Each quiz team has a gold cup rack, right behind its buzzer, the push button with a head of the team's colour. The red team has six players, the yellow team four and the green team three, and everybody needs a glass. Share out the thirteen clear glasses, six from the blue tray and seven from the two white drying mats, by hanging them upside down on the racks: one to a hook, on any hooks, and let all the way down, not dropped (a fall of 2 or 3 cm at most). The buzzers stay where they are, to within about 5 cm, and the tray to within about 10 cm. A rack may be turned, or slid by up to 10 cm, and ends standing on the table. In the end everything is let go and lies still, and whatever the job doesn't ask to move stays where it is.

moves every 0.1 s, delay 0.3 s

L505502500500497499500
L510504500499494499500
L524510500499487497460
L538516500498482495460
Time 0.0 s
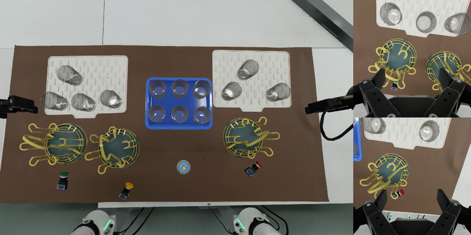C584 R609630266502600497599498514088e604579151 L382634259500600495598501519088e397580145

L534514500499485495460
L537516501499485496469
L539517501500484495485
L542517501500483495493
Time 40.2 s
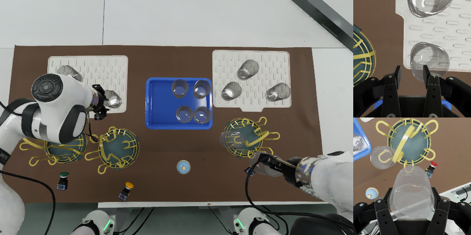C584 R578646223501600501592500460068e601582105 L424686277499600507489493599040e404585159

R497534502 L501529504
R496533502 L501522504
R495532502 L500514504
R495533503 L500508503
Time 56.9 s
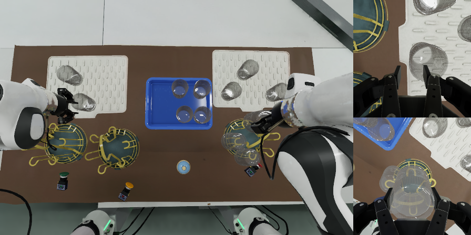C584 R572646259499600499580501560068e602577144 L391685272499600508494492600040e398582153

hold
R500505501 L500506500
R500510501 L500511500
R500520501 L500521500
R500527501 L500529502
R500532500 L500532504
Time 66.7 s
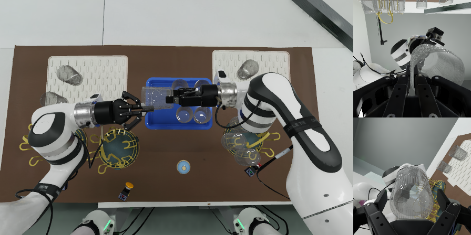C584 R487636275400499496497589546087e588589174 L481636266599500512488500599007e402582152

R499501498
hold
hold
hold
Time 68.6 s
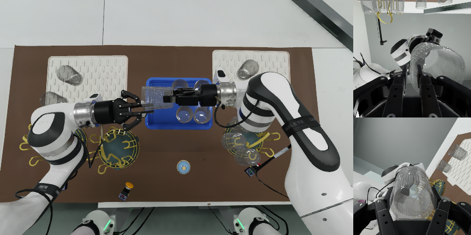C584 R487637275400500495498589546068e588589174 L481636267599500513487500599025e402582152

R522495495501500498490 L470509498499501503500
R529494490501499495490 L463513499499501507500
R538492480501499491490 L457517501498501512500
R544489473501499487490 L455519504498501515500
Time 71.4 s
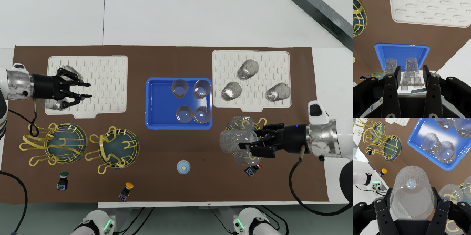C584 R552638242434575496562557553068e609577126 L418660286565574514484495599040e396585160

R541505477500500483490 L458533522497500519500
R542506478500500483490 L458534523497500519500
R543506478499500482490 L458535523496500519500
R542507479499500483490 L459534522496501519500
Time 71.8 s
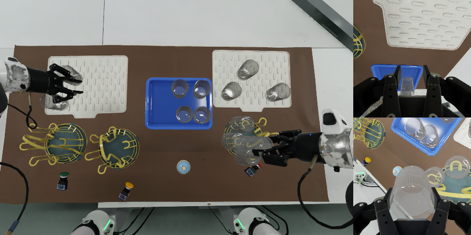C584 R567640236451587497572543554068e609578119 L404667291549586513484494599040e395588166

R542507480499500482490 L458534522497501520500
R540507481500500482490 L460533521497500520500
R537506482500500483490 L463531519497500518500
R526503484500500487490 L473526514497501513500
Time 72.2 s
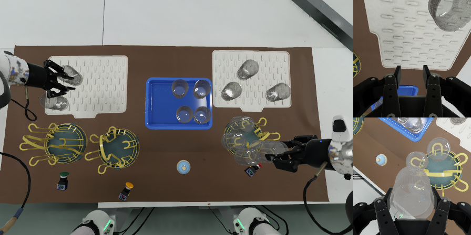C584 R579642233467594498578529555068e608579115 L392673296532594511484494598040e395591172

R523503485500500488490 L476524513497501512500
R521502486499500489490 L477522511497501512500
R520502487499500489490 L478521510497501512500
R518502488499500490490 L480520509497501511500
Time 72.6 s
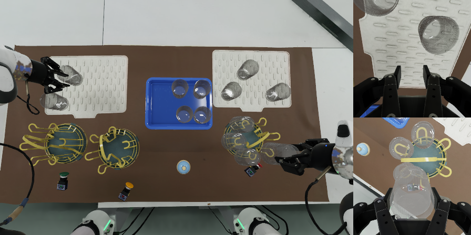C584 R589644231481598499581516556068e607580112 L383678300518598510484493598040e396594177

R516501488499501492490 L482520508497501510500
R514501489499501493490 L484519506498501508500
R514501489500501493490 L484519506498501508500
R514500489500500492490 L484519505498501508500
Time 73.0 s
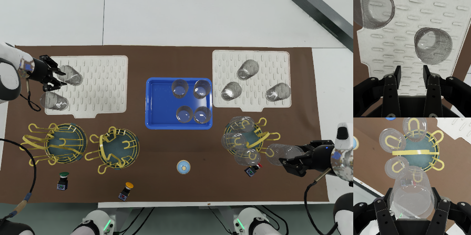C584 R593645230489599500582509557068e606580111 L379680302510599509484492598040e396596179

R514500489500500492490 L484519505497501509500
R511500490500501493490 L487518504497501507500
R509499491500501495490 L490517504497501506500
R507499492500501496490 L491516503498501505500
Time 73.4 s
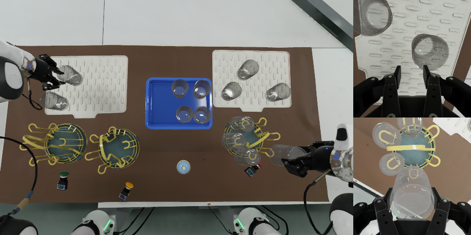C584 R596646230495600500582505557068e606580111 L376681304504599509484492598040e397597180

R507499492 L491515502498501504500
R506499492 L491514501498501504500
R506499492 L491514501497501503500
R505499493 L493513501498501503500
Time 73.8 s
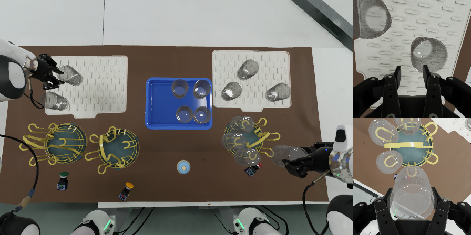C584 R597646229497600500582503557068e605580110 L375682304502600509484491598040e397598181

R503499494 L496510502
R502499496 L498505501
R501499498
L500497500
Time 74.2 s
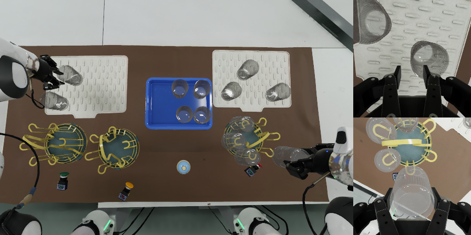C584 R598646228499600500583501556068e605581109 L374684304500600508485492599040e397599182

L500497499
L500498498
L501499498
L501499497
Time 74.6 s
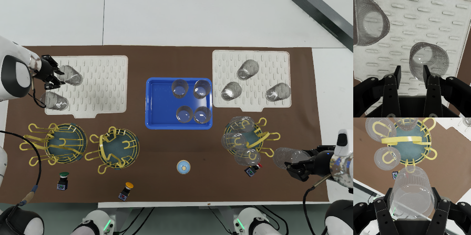C584 R599646227500600500583500556068e604581107 L373686305498600507485493599040e397600184

L501499497
L501499497
L501499497
L501499497
L501499497
L501499497
L501500497
L501500497
L501501497
L501501497
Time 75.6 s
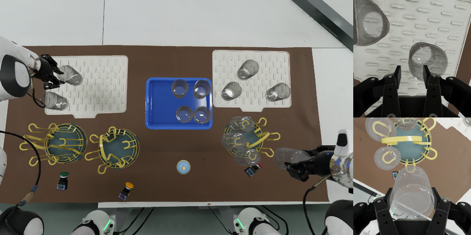C584 R599646227500600500583500556068e604581107 L373685305498600507485492599040e397600183

L501501497
hold
hold
hold
hold
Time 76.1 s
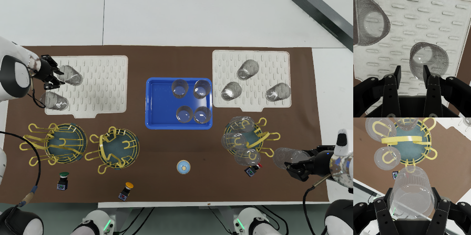C584 R599646227500600500583500556068e604581108 L373685305498600507485493599040e397600183

hold
R499505499 L500506501
R499510499 L500512501
R499520499 L500521501
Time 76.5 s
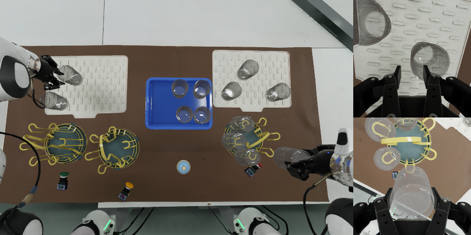C584 R599646227500600500583500556068e604581108 L373685304498600507485493599040e397600183

R500529498 L500528503
R500536498 L500531506
R500539499 L500532507
R500538498 L500527509
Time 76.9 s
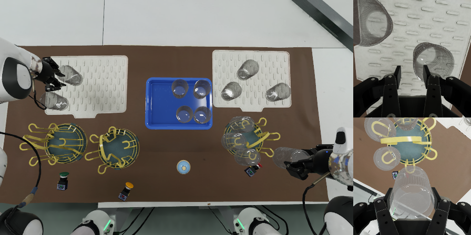C584 R599647227500600499583501556068e604581109 L373688303499600506485494599040e397600183

R500537498 L500522509
R500536498 L500514510
R500537498 L500509510
R500539498 L500505510
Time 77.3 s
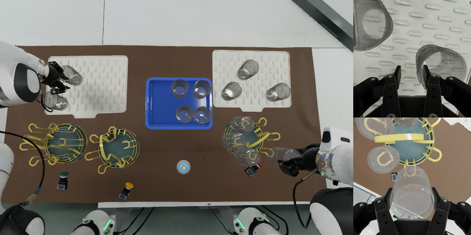C584 R599655227500600497583501556068e604580110 L373695302498600505485495599040e398600184

R500542497 L500505510
R500545497 L500505510
R499546496 L500505509
R499542495 L500504507501500499460
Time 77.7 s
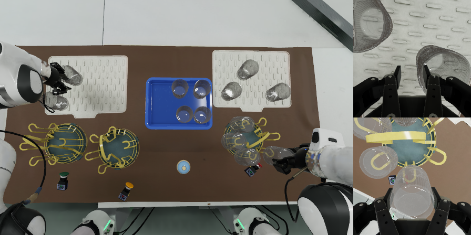C584 R599665227500600498583501556068e604580110 L373697302498600505486494599040e398601184

R499538494 L501502505500500499460
R499531494 L501500505500500498461
R499525495 L501498504500500498477
R499517495502500500514 L500498503500499498493
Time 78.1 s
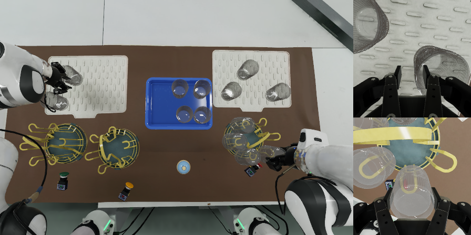C584 R599676227500600498583501556068e604579113 L373699303497600506486493599031e398602185

R499512495502500500512 L500498501500499499493
R499509495502500500512 L501498500500500499493
R499508496502500500508 L502498499
R499508496 L502498499
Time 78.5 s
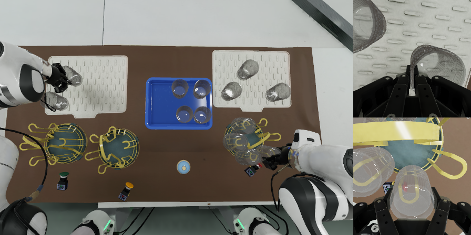C584 R599682227500600498583501556070e604579114 L373699305498600507486493599007e397602186

R499507496 L501498498
R499505496 L500498498
R499502496 L500498498
R499498497 L500498499
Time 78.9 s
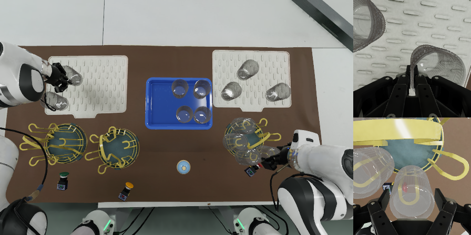C584 R599683227500600498583501556080e604579114 L373699305499600507486493599007e397602186

R500496498 L500498499
R500496499 L500498499
R501497499 L500497499
L500495499
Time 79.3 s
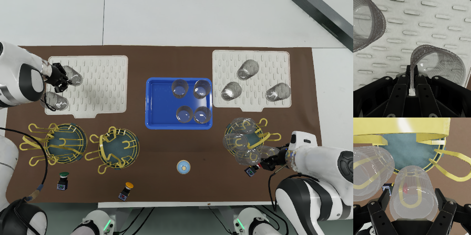C584 R599685226500600499583501556080e604579114 L373699305499600507486493599007e397602186

R501498499 L500490499
R500496499 L500485498
R500489499 L504477496500500498493
R500482499 L508469493500500495493
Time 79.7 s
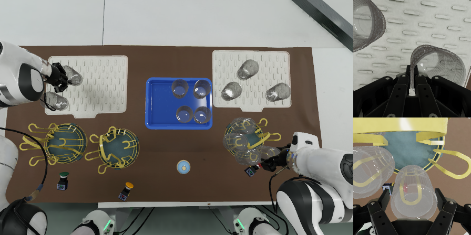C584 R599684226500600500583500556080e604579112 L373698305499600507486493599007e397602186

R500472499 L520461488500500489493
R500462500 L529455484500500484493
R500455501 L539451479501500480493
R500452502 L546449475501500478493
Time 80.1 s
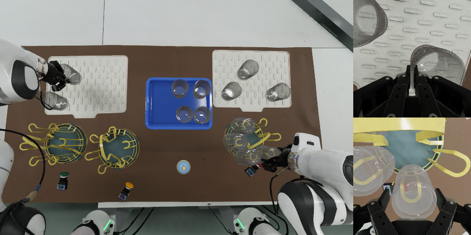C584 R599682226500600501583500556080e604580111 L375693305502600507486494599007e397601184

R494453503497501503500 L550453472501500477493
R487455505496501506500 L553458469500499477493
R475461509495502511507 L549469469500499479493
R463467512493503516507 L545477469500499481493
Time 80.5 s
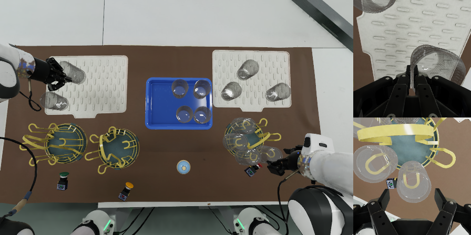C584 R599672226500600502583499556080e605581107 L385680302520598508485495599007e395597180

R460474514493504518507 L537485472500499484493
R455480518492504518500 L534489473499499485493
R452485521491504519500 L533490473499499486493
R447487523490503519500 L533490474499498486493
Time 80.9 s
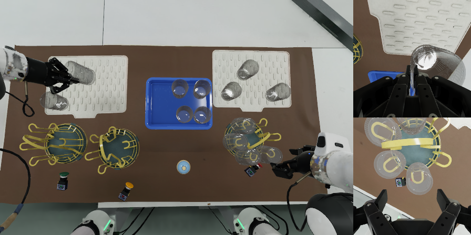C584 R594659226492600500584507554087e606581107 L403665296545589509485497599007e395591172

R459491521491502515500 L524494478499498490493
R458492522492502515500 L524494477499498489493
R454492522492503516500 L526493476499498488493
R448491523492503518500 L530492475499498486493
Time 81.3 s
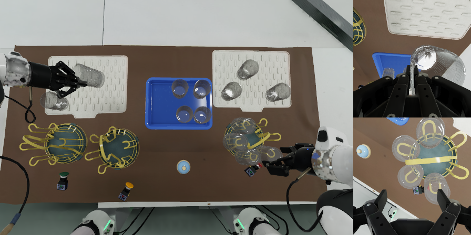C584 R582654228476597497584522550087e607580111 L413661292558581510485499599007e395589168

R458492520493502515500 L522495478499498490493
R457492521492502515500 L523495477499498490493
R454491523492502517500 L525493476499498488493
R448490525492503519500 L530491475499498486493
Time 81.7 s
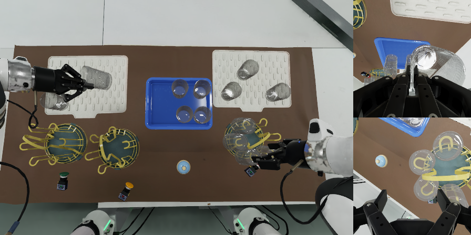C584 R571652231463593494582535546087e607579117 L422657289568573510485500599007e396587165

R458492522493502515500 L522495477498498490493
R457493523493502515500 L523495477498498490493
R454492525494503516500 L525494476498498488493
R448490527493503518500 L530492475498498486493
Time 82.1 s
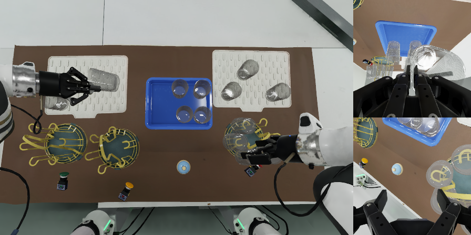C584 R560650234451587491577548542087e607578122 L430653285576564511485501599007e396585162

R458493526495503515500 L522497477498498490493
R457494528495503515500 L523496477498498490493
R454493529495503516500 L525494476498498488493
R448492530495504518500 L530492475498498486493
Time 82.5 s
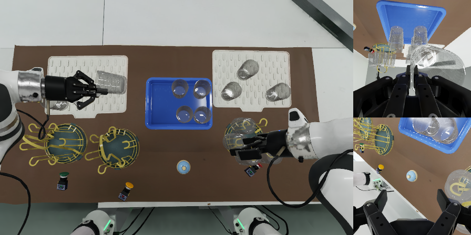C584 R548648235440579488571560537087e606577127 L439649282584553510486503599007e397584159

R458494528496503514500 L523497478498498490493
R457495529496503515500 L524498477498498490493
R454493530496503516500 L526496477498498489493
R448492532495504518500 L530493475497498487493
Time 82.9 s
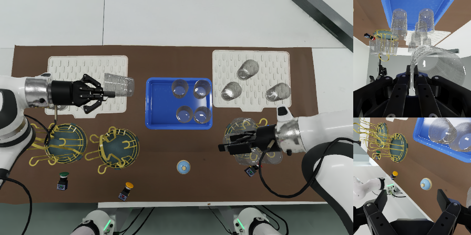C584 R537646238429570487564571531087e605577132 L447645278590542511487504599007e397583156

R458495529497503515500 L524497477497498491493
R456496530497502515500 L524498477497498490493
R453495531498503516500 L524497477497498489493
R447493533498503518500 L527495476497498487493
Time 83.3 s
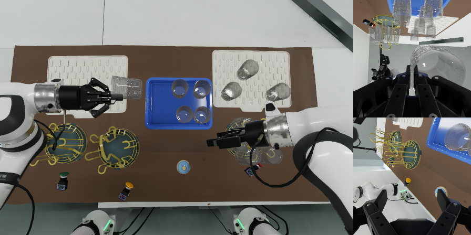C584 R526644241421559486555580525087e604577137 L455641275595530511487504599007e398583154

R457496530499502515500 L520500479497498491493
R456497530499502515500 L518501480497498491493
R454495532498503517500 L517500480497498491493
R448494534498504519500 L518499480497499489493
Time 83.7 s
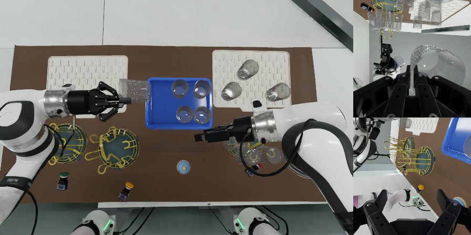C584 R514642244413548487545587519087e602577142 L463638272598518511488505599007e399582153

R457497531499503515500 L514502482497499492493
R456498531499504515500 L511505484496499494493
R453496533498505517500 L509506486496499496493
R451494533498505519500 L508506486496499496493
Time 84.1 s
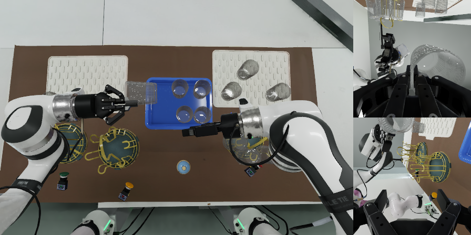C584 R503639247407535487533593514087e599578148 L469635269599507511489506599007e400582152

R449496535498506521500 L506507487496499497493
R448497538497506522500 L504508489496498499493
R456499541498506519500 L502509490496498500493
R465501543499505516500 L501509490496498500493
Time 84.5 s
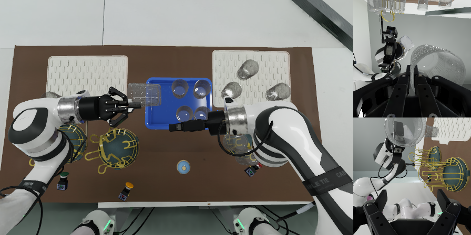C584 R492637250403521490520598509087e595579153 L471633268599501510490506599007e400582152

R477501545500504511500 L501510490496499501493
R486500547501503509500 L501510490496499501493
R491499546502502507500 L501508491497499501493
R494498544502502507500 L501505494
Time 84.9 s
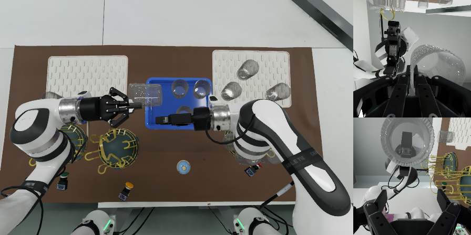C584 R481636255400506493506600503087e591582161 L472633268599500511489507599007e400582152

R497499541501502506500 L500502497
R498500535501501506500
R498501532500501506500 L499500502
R498501530500501505500 L499500503
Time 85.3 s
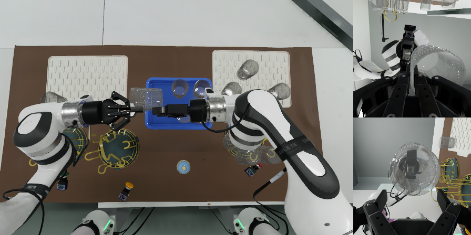C584 R478636262400505494504600504087e589585166 L473636265599500511489509599007e400581151

R499501529499501505500 L499500503
R499501528499501505500 L500500503
R499502527499500505500 L500500502
R499503527499500505500 L501500502
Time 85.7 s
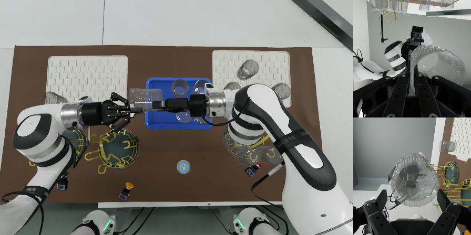C584 R478636266400504495504600505087e588586169 L472635265599501512488509599007e400581150

R499503524499500505500 L501500502
R500503522500500505500 L501500502
R500503520500500505500 L500500502
R500502519500500504500 L500500502
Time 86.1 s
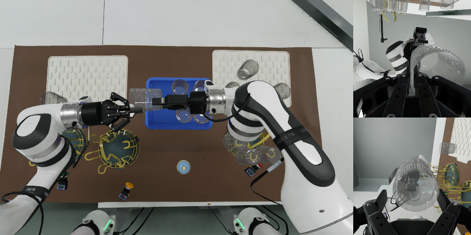C584 R478636269400504495503600505087e587587170 L472635265599501512488509599007e400581150

R500502518500500504500 L500500502
R500502518500500504500 L500500502
R500504517499500504500 L500500502
R499505513499500503500 L500500502
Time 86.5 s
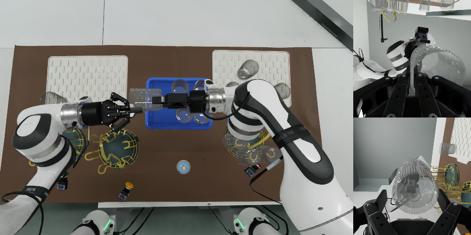C584 R478636269400503495503600505087e587588171 L472635265599501512488509599007e400581150

R497504508 L500500502
R496500504 L500501502
R497497500 L501501502
R499496498 L500502501
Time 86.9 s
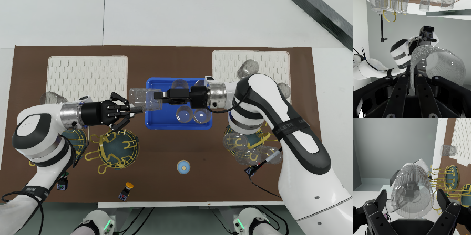C584 R479637274400501495501600504087e587590175 L472635265599501512488509599007e400581150

R501497497
R502499498
R502499498
R502499498
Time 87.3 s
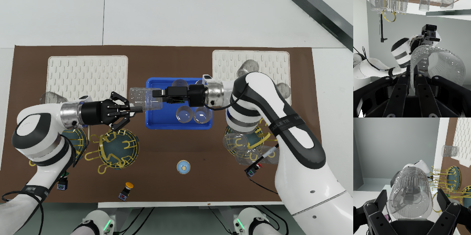C584 R477637274400500494499600504087e586591176 L472635265599501512488509599007e400581150

R502499497
R502499497
R502500497
R502501497
R502503498
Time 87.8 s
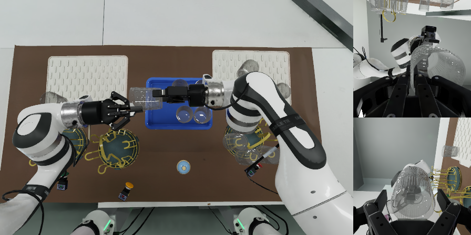C584 R477636275400499494499600504087e586591176 L472636266599501512488510599007e400581150

R501503498
R501503499
hold
hold
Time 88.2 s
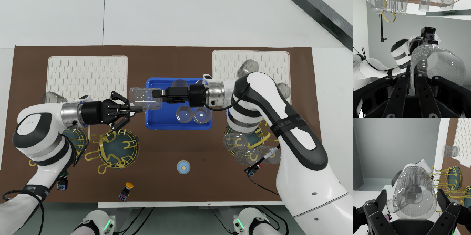C584 R478636274400500495499600504087e586591176 L472636266599501512488510599007e400581150

hold
hold
hold
R499499500500500501460
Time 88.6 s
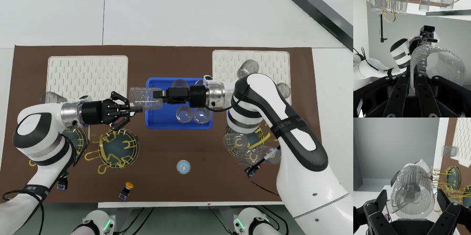C584 R478636274400500495500600504087e586590175 L472636266599501512488510599007e400581150

R499499500500500501460
R499500500500500500460
R499500500500500500460
R499499499500500500460
R499499499500500500460
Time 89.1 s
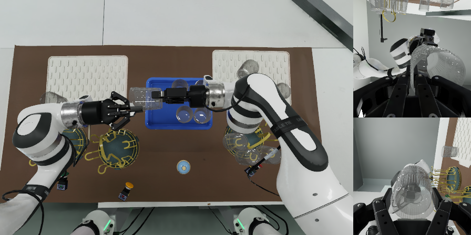C584 R478636274400500495500600504069e586590175 L472636266599501512488510599007e400581150

R499499499500500500460 L500500499500500500533
L500500499500500500533
R501499499 L497500499500500500533
R504499500 L493501499500500500521
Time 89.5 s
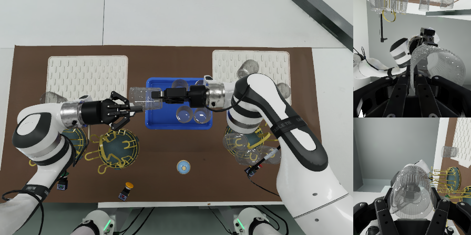C584 R478637274400500496500600504068e586590175 L472635266599501512488509599007e400581150

R509498501 L486502500500499500508
R513497501 L479502500
R522497501500501497490 L469506500501500504500
R529497500499501495490 L462510498502502507500
